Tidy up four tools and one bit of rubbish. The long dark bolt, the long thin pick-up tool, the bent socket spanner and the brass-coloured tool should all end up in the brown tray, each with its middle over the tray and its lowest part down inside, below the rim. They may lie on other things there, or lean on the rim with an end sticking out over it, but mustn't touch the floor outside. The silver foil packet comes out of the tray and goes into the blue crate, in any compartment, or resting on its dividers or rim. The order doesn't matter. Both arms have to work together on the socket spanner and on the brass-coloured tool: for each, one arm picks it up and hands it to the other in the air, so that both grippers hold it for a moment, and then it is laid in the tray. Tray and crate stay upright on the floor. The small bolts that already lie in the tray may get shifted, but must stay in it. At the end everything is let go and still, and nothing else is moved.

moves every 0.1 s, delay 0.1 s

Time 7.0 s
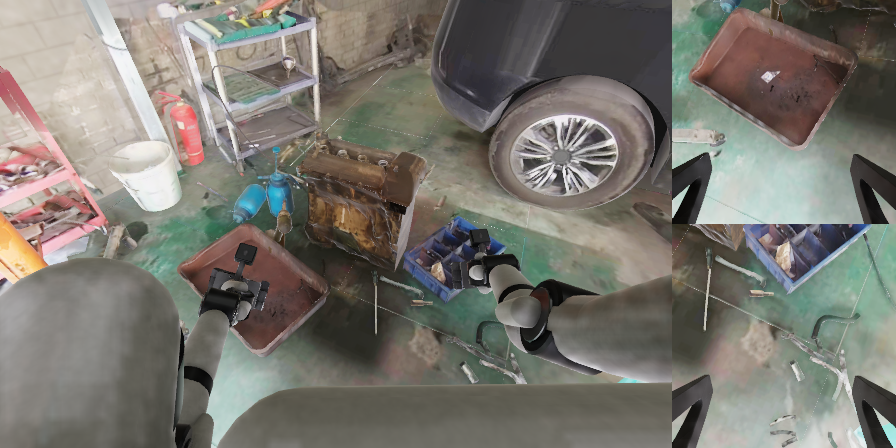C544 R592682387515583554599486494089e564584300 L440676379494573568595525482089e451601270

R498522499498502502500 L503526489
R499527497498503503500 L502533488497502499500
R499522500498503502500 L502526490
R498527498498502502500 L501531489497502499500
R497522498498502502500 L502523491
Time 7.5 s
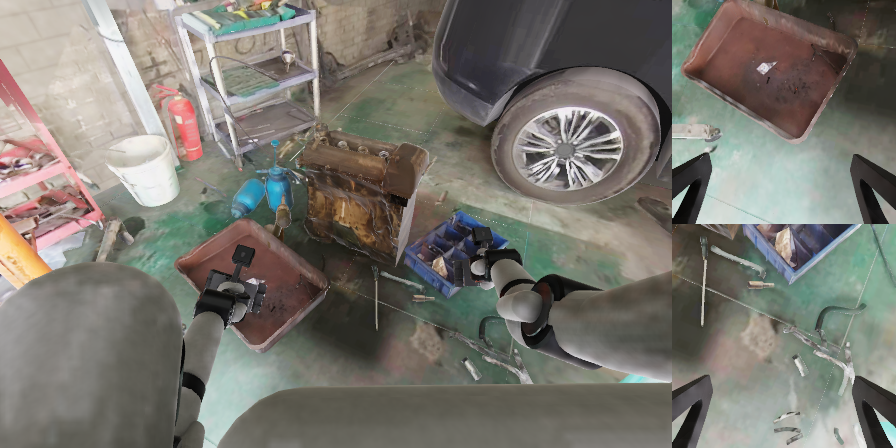C545 R592682384514584552599488493089e564584297 L438676372494574567595525481089e449602263

R498527496498502503500 L502532488497502499500
R498522499498502503500 L503525490498502499500
R499528497498502503500 L502532488497502499500
R500523500498503502500 L502527490497501499500
R500527498498503502500 L501532488497502499500
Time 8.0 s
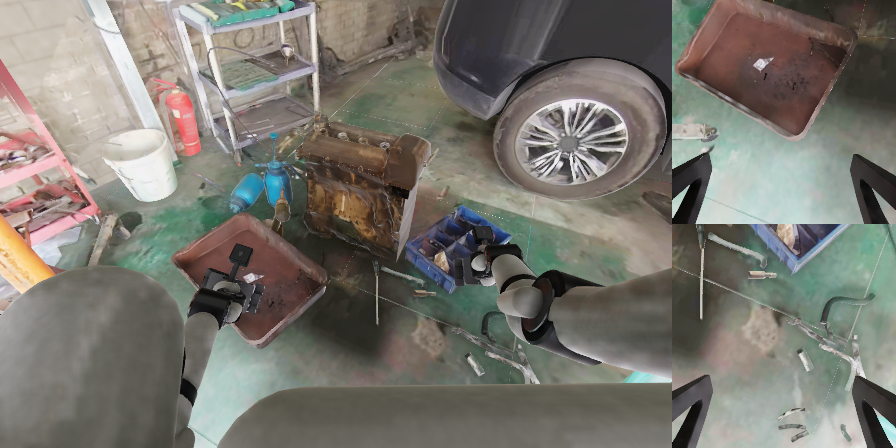C545 R588681379513587548599490491089e560582294 L433674366495575566594525479089e443601257

R500520501498502502500 L503524491
R499526497498502502500 L501532488497502499500
R500521499498502502500 L502526490497501499500
R499529496498503503500 L501532488497502499500
R499525498497503503500 L502525490497502499500
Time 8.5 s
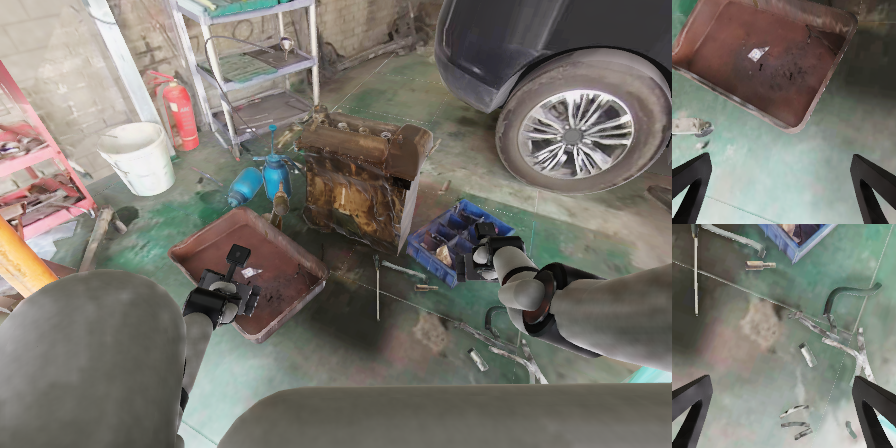C545 R590682382513588545599491489089e562584298 L434674368496576565594525476089e442603258

R500527498498502502500 L501530488497502499500
R500520501499502502500 L502524491
R500525498499502502500 L500533488497501499500
R500521500498502502500 L501525491497501499500
R500528497498502503500 L500531489497502499500
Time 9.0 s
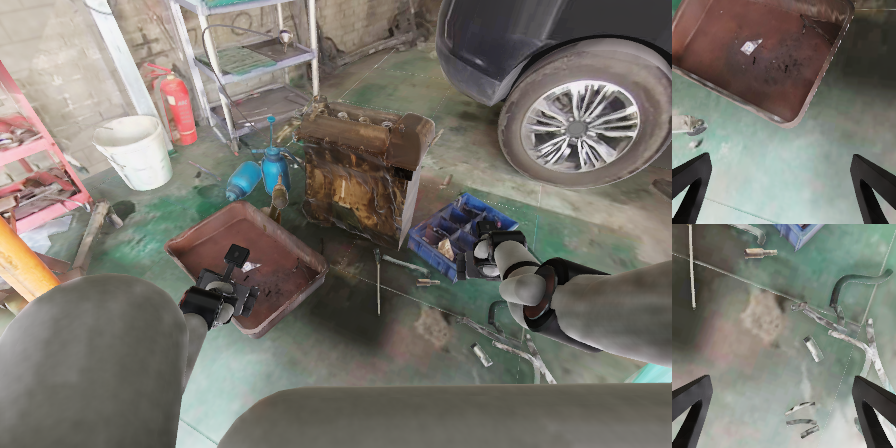C545 R593682382513590541599492487089e565584300 L437675366497578563593525473089e442604257

R501522500498503502500 L500524492
R501527498498503502500 L499531488497501499500
R500521499498502502500 L501523491
R501527496498502502500 L500531488497501499500
R502521500498502501500 L500525490497501499500
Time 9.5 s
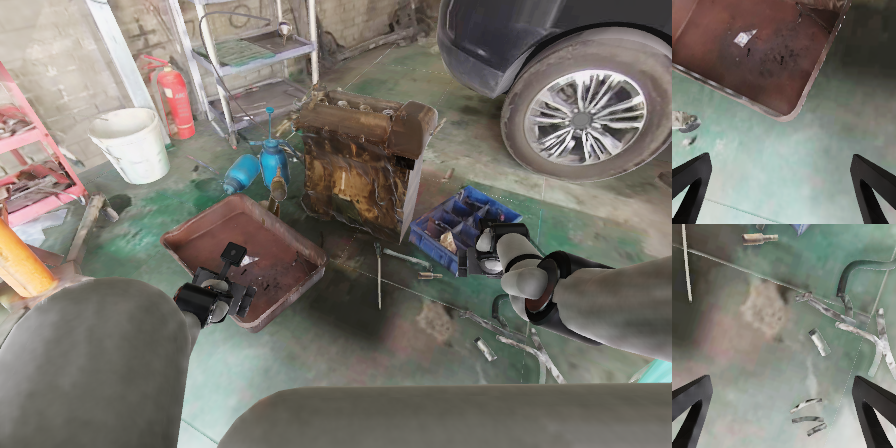C545 R596680381511592538599494485089e568583300 L438671363498578562593525472089e442603253

R502527498498502502500 L499533488497502499500
R501522501498502502500 L500526491
R501527498498502502500 L499531489497502500500
R500520500498502502500 L501523491
R500527497499503502500 L500531489497502499500
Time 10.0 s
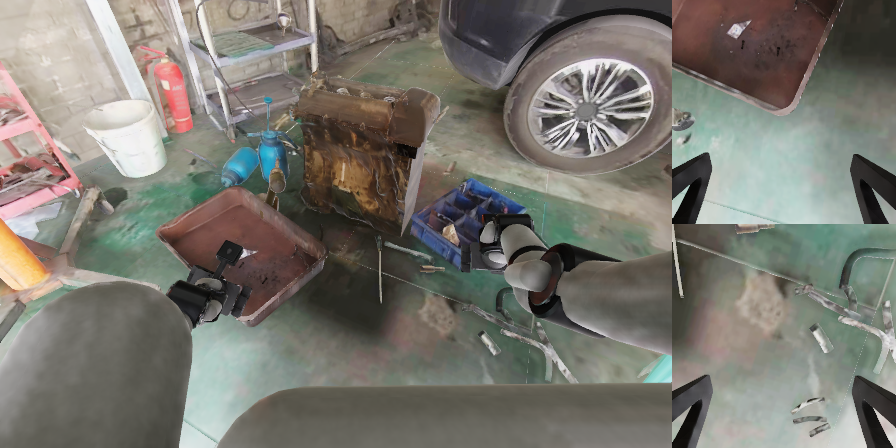C545 R591679379511593535599494484089e564582300 L432670359498580560592526469089e434603249

R501521499498503502500 L502524491498501498500
R501529497498502502500 L499532488497501499500
R501524498497502502500 L501526491497502499500
R501527498498502501500 L500531489497502499500
R500520501498502501500 L501523492
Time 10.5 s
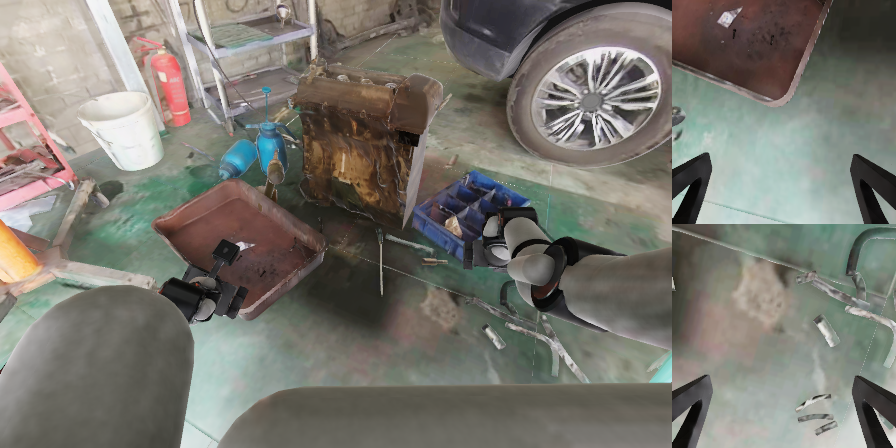C546 R593675375511595531598496480089e564579298 L431665356500580559590525466089e431601246

R500526499499502502500 L501532489497501499500
R501521501498502502500 L502526490497501499500
R502528497499502502500 L500533488496502499500
R501524498497502501500 L501525491497502499500
R500526498498502502500 L500530489497502499500
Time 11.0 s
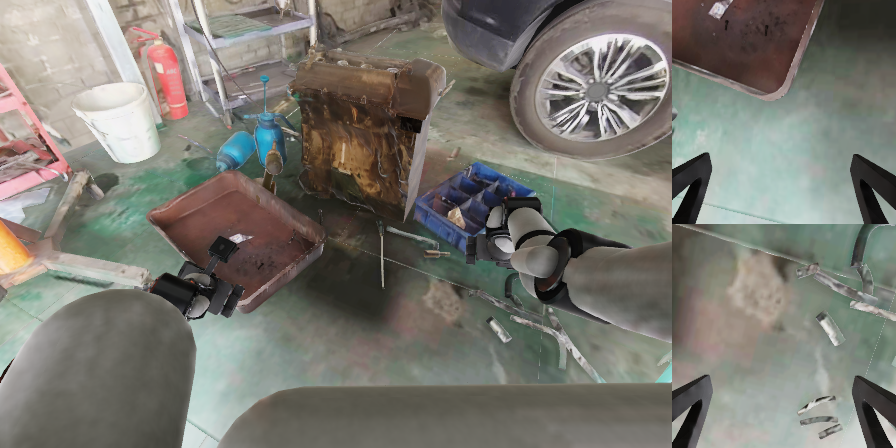C545 R594670380509596528598496480089e566575304 L432660356500582557591524465089e432597247

R500520501498502502500 L501522492
R502527498499503501500 L500532489497502499500
R501522501498502501500 L502526491
R500528498499502502500 L500534488497502500500
R501524499497502502500 L501526491
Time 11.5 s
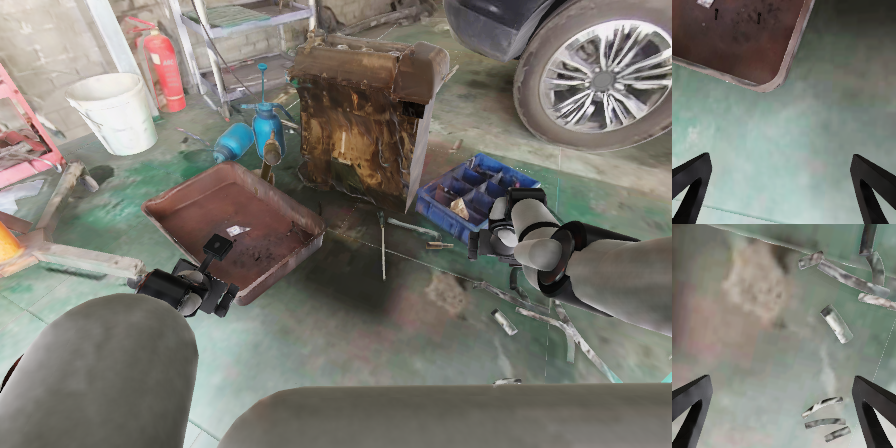C545 R596667381508597525598497479089e569573305 L433655355500582557590525463089e431595246

R501526499498502501500 L501531488496501499500
R501519501497502501500 L502523492497501499500
R501527498498502501500 L500531490497502499500
R502522501497502501500 L501525491498502499500
R502527499499502501500 L501533488497502499500
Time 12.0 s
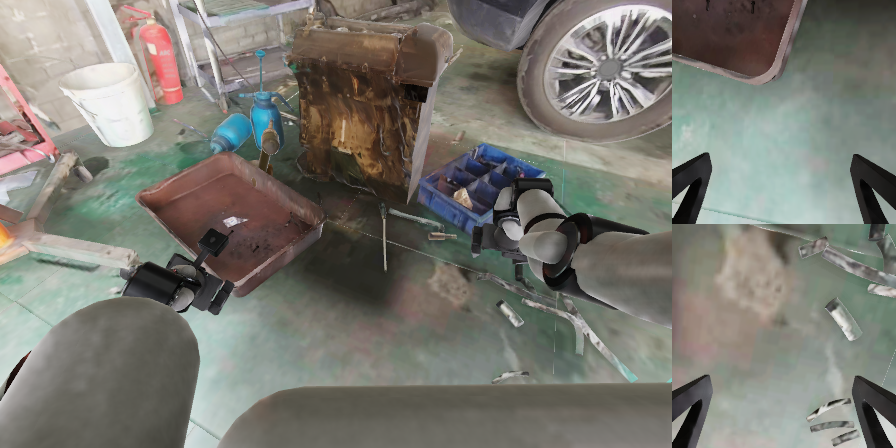C545 R596662383507597522597499475089e568570308 L430650356501584555589525461089e427592247

R501523500497502501500 L503525491497501499500
R501524499 L501530489497501499500
R501518502497501501500 L502522492
R501515501497501501500 L503520492497501498500
R501518501497502501500 L503522492497502498500
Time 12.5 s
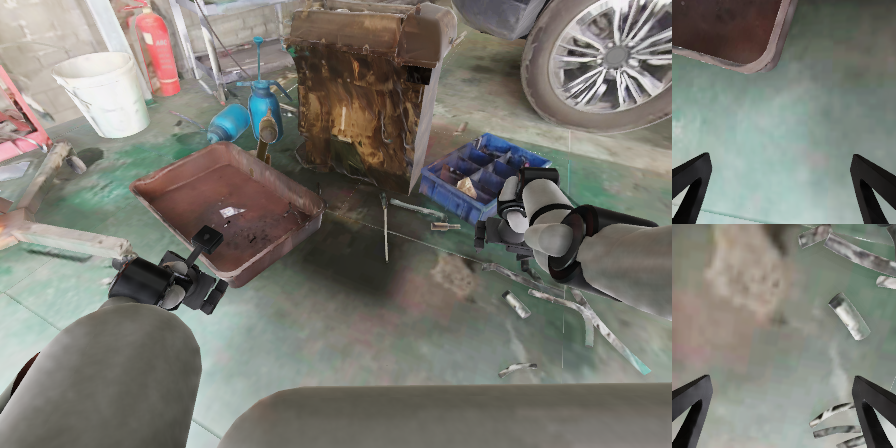C545 R601660375506598518596499473089e574571302 L434647346502585553588524459089e429593238

R501522501 L501526492497502499500
R501524499498502501500 L501528490497502500500
R501521498497502502500 L503526490497501499500
R500518498498501501500 L502523491497501499500
R501514501499501501500 L503520492497501499500
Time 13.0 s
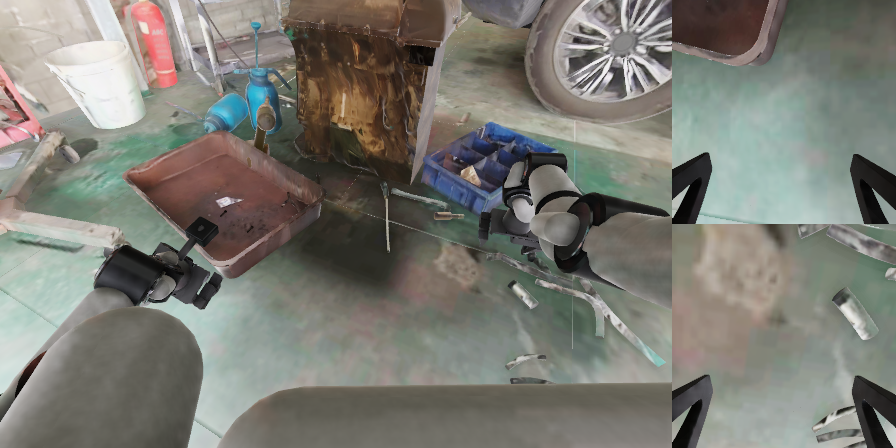C545 R596653381505599516596499471089e568566309 L428641352502585553587524457089e421589244

R499513499 L502518492497501499500
R499514499 L502517494
R499513498498501501500 L502517493
R499512498 L502515493
R499510499 L503514493
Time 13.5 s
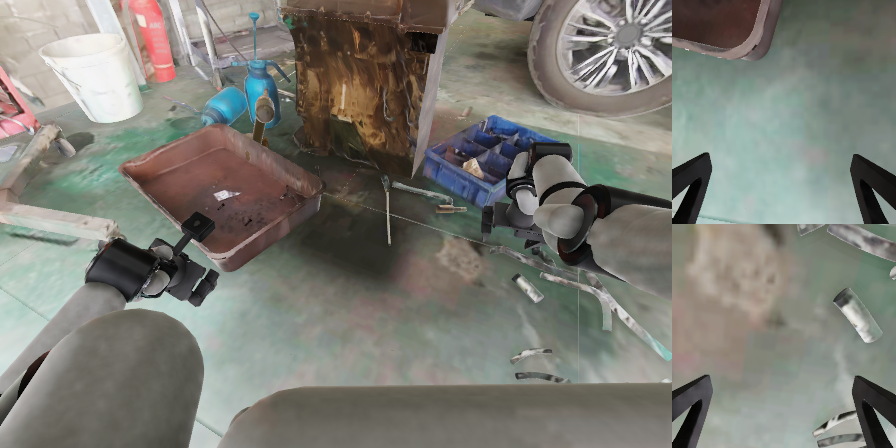C544 R597645383505599514596499471089e569559310 L427632352502585552587525457089e420583245

R499506498 L504511493497501498500e497500498
R500503499 L504508495498501498500e497497499
R500503499 L502506496
R500504499 L501506496
R499504499 L502505496
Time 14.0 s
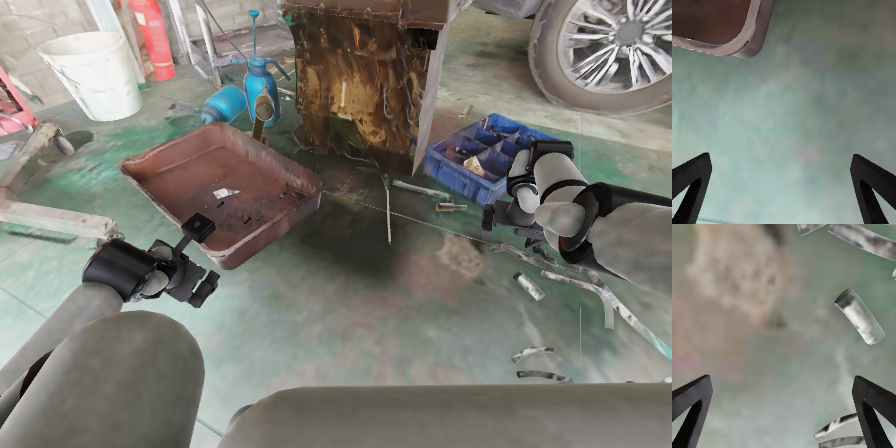C545 R596649379505599514595500470089e568564307 L427637348503586551587523456089e418587242

R499504499 L502505498
L502504498
hold
hold
hold
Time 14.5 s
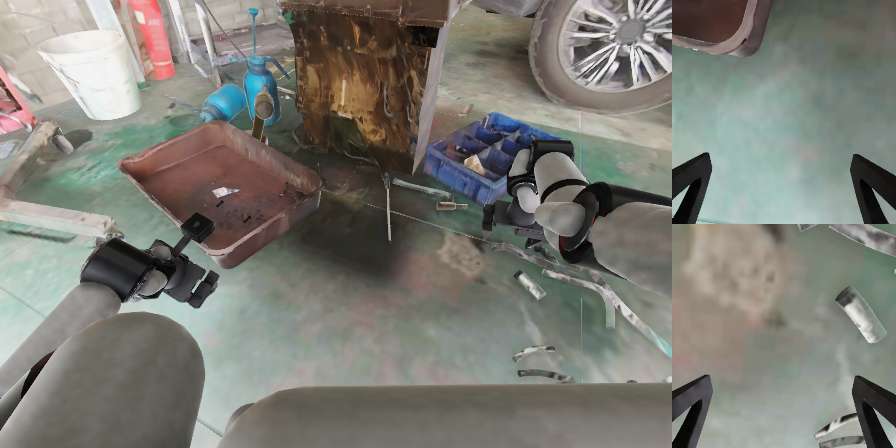C545 R596649379505599513595499470089e568564308 L428637348504586551587522455089e418586242

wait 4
B505500499
B510500498
B515500498
B518501497
B519501497
B519501497
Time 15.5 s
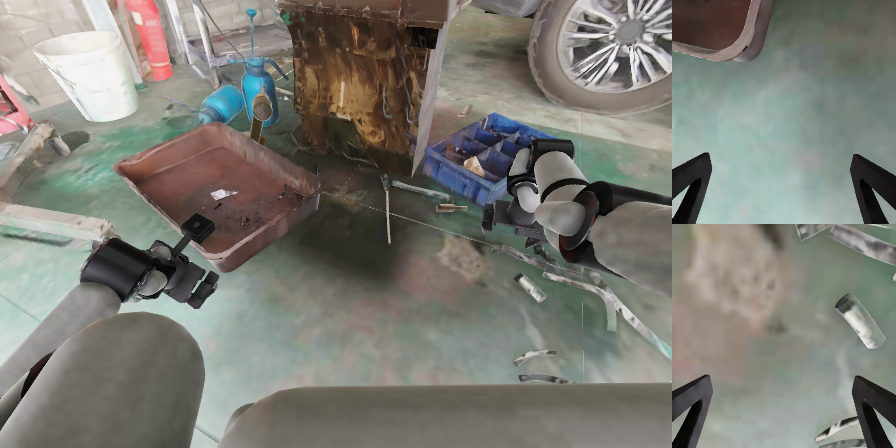C545 R599648378505599513595499470089e572563306 L431637347504586550586522455089e421586241

B520501497
B520501497
B520501497
B519502497
B519502497
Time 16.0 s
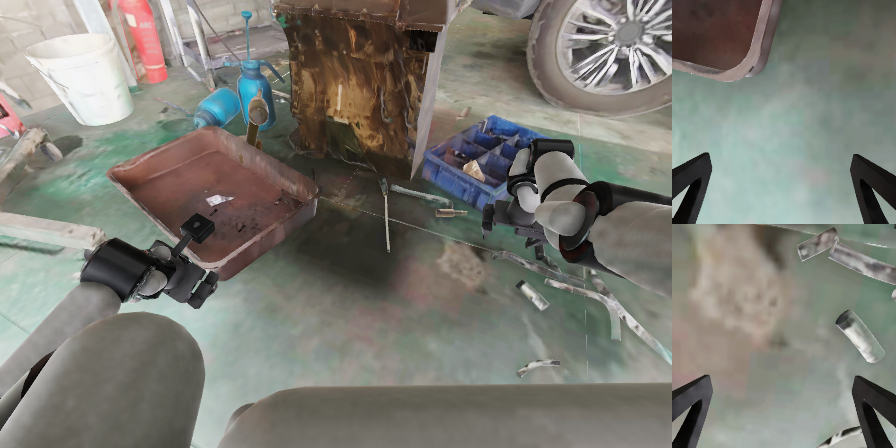C545 R599645383505599513596499471089e572560312 L431634350503586550587522456089e422583244

B519502498
B519501498
B519501497
B519501497
B520501497
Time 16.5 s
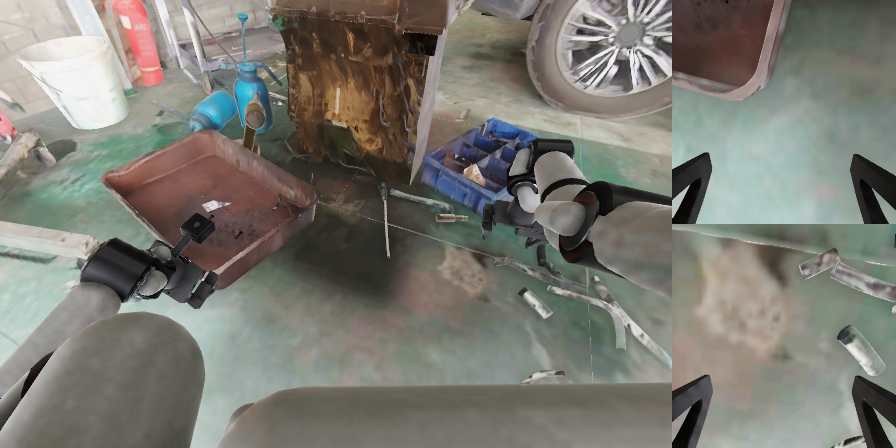C545 R594646378505599513596499470089e567561307 L426634346504586550587522456089e417583240

B520501497
B520502497
B519502497
B519502497
B519501497
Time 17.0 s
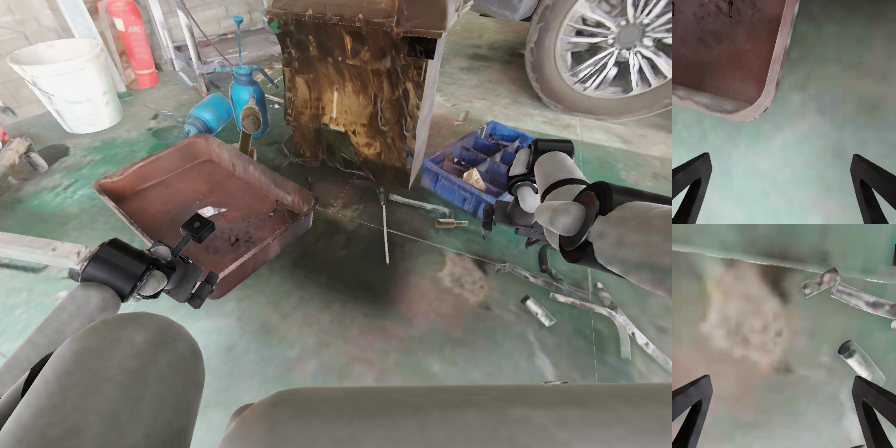C545 R598646383505599513595499470089e570561311 L430635351504586550587522455089e420584245

B519501498
B519501498
B519501497
B520501497
B520501497
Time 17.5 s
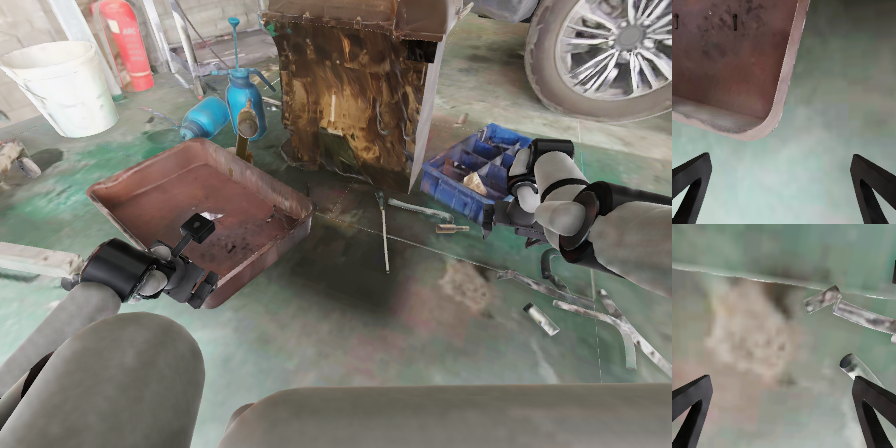C545 R592646376505599513595499470089e564561305 L424635345504586550587522455089e414584239

B520501497
B519502497
B519502497
B519502497
B519501498
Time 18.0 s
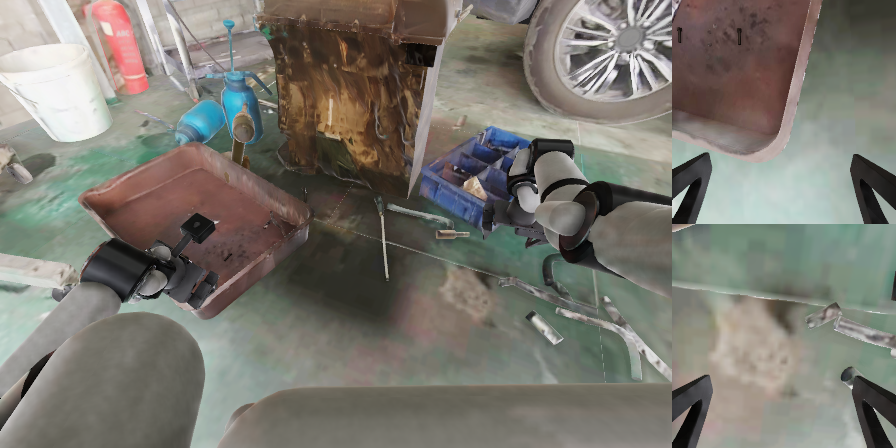C545 R597647378505599513596499472089e571562306 L429635344503586550587522457089e421585238

B519501497
B519501497
B520501497
B520501497
B520501497
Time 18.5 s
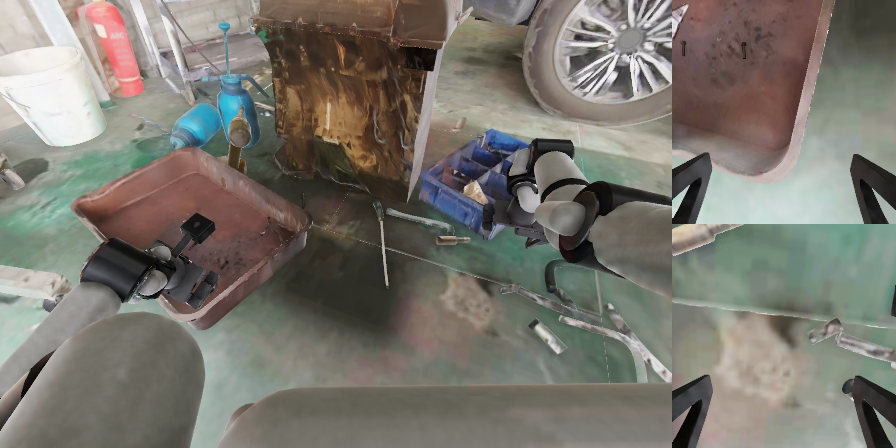C545 R599647376505599513595499470089e572563305 L431636345504586550587522456089e422585239

B519501497
B519501497
B519501498
B519501498
B519501497
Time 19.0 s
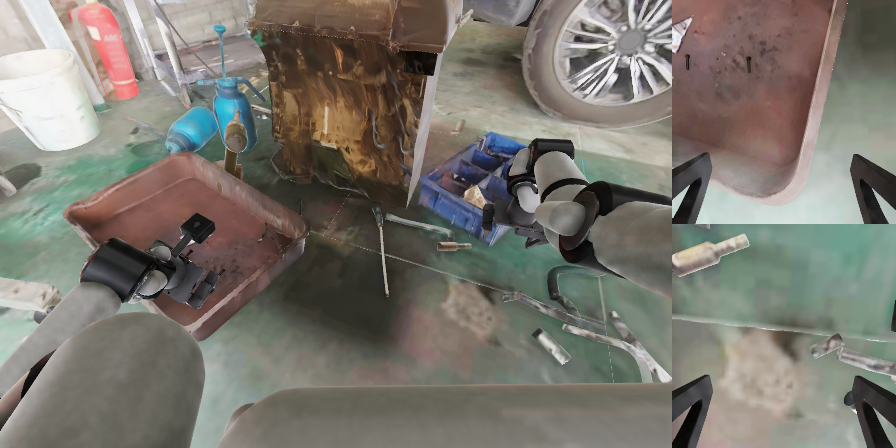C544 R598649382505599513596499471089e571564310 L430638349504586550587522456089e422587243

B519501497
B520501497
B520501497
B520501497
B520501497
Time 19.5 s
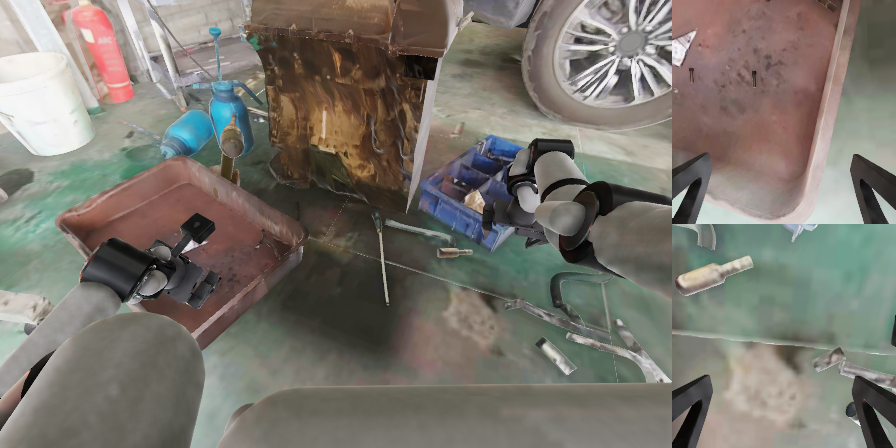C544 R598646383505599513595499469089e571561312 L430634353504586550586522455089e420584247

B519500497
B519500497
B519500497
B519500497
B519500497
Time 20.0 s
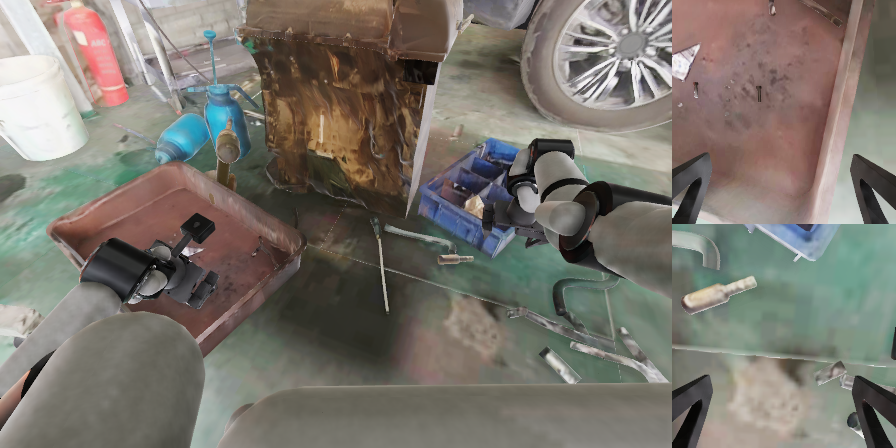C545 R598645382505599513596499471089e571560311 L430634349504586550587522456089e421583243

B519500498
B519500498
B520501497
B520501497
B520501497
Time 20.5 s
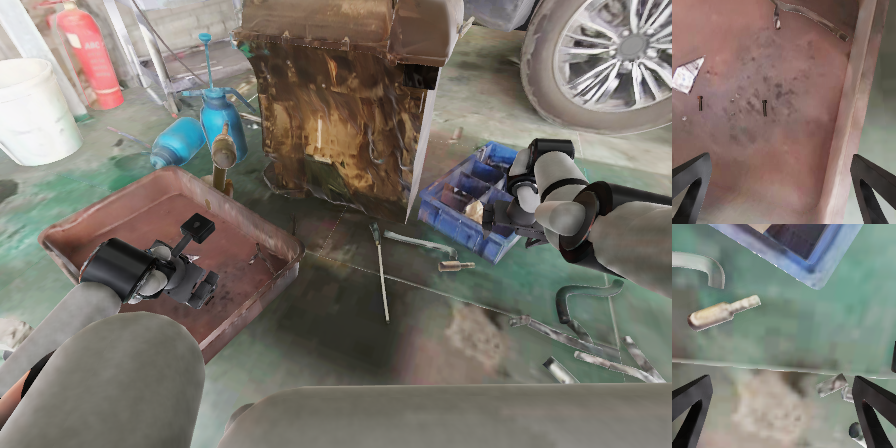C545 R597649382505599513595499470089e570564311 L429637351504586550586522455089e419587246

B520500497
B519500497
B519500497
B519500497
B519500497
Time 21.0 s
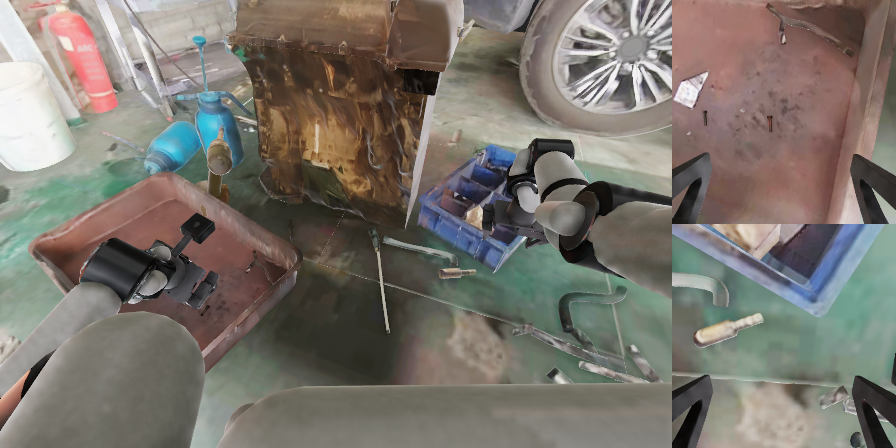C545 R597644381505599513595499469089e569559310 L429633351505586550586522454089e418582246

B519500497
B519500497
B520500497
B520501498
B520501497
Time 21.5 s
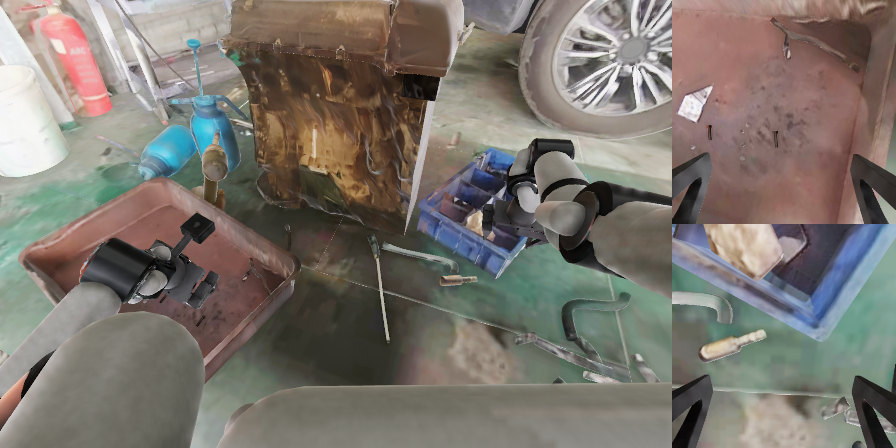C545 R599645382505599513596499470089e572560311 L431633350504586550587522456089e422583244

B520501497
B519500497
B519500497
B519500497
B519500497
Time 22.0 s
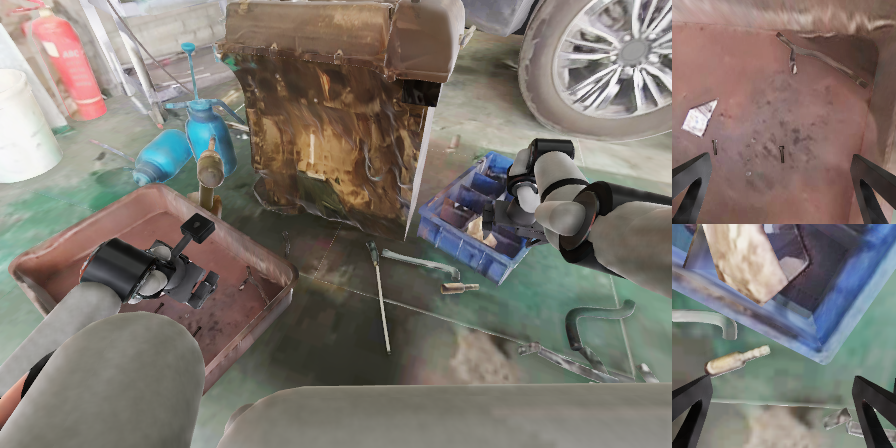C545 R595643382505599513596499471089e568558310 L427632350504586550587522456089e418581244

B519500498
B520500498
B520500497
B520500497
B519501497
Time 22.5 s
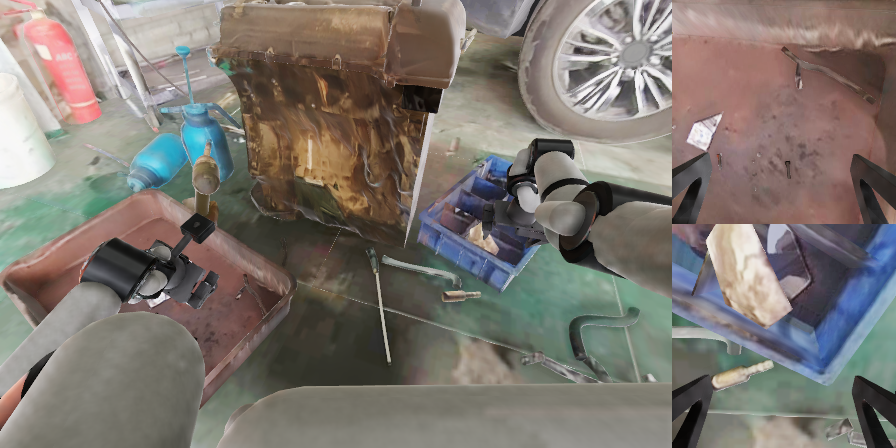C545 R597648387505599513596499471089e570563315 L429636354503586550587522456089e421586248

B519501497
B519501497
B519500497
B520500497
B520500497
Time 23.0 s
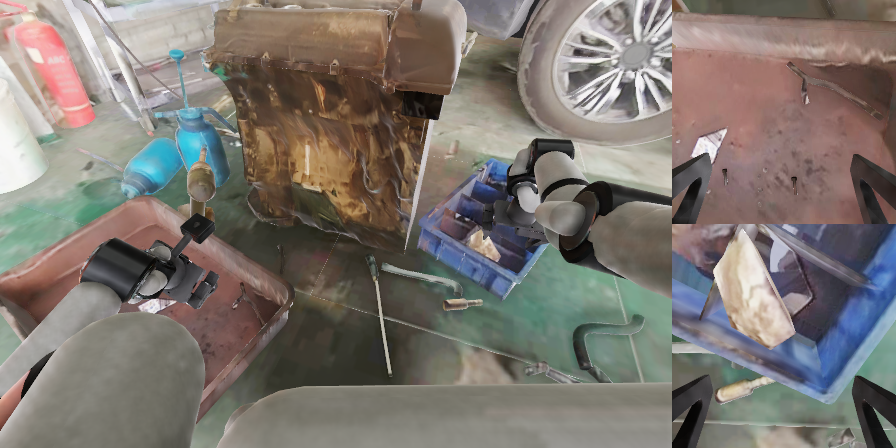C545 R597647381505599513596499470089e570562310 L430636349504586550587522456089e420585243

B520500498
B519500497
B519500497
B519500497
B519501497
